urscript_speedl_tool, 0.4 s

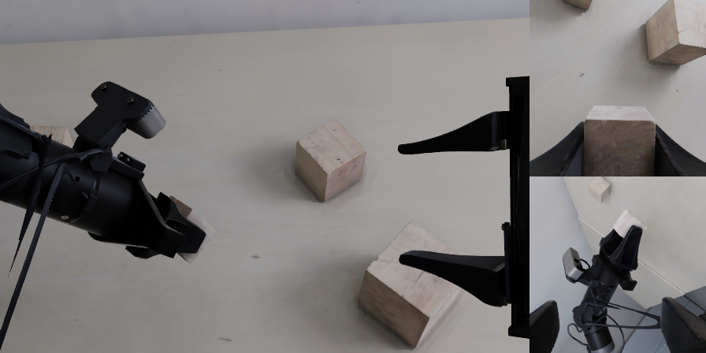R 110 388 258, -83 45 34, 3 64 -77, 69. L -81 529 325, 62 77 14, 63 -38 -68, 38. Camera 686, 0 81 59, 100 0 0

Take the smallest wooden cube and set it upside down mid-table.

speedl(in_tool([-0.007, -0.002, 0.006, -0.01, -0.04, 0.04]), a=5) # right
rq_move(80) # right
speedl(in_tool([0.037, 0.110, -0.084, -0.31, 0.43, -0.48]), a=5) # left
rq_move(255) # left
